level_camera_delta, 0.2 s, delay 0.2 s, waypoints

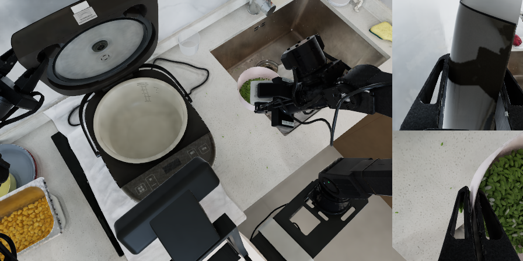R 151 574 259, -48 86 18, 6 -17 98, 3. L -283 380 274, 62 -21 76, 78 20 -59, 33. Camera 774, 0 94 33, 100 0 0

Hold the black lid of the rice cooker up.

R499487503502504501497 L499500508497501495467
